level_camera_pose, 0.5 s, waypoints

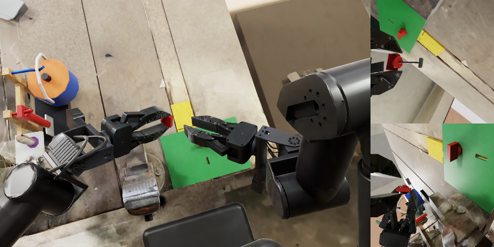R 17 736 182, -82 42 39, -56 -46 -69, 30. L -56 754 202, 74 53 42, 14 -72 67, 34. Camera 890, 0 97 25, 100 0 0
R504684296418542539444454431030 L486689301574553542514428567034

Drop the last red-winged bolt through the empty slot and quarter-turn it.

R504684296418542538444454431030 L489690302579545542500432573000
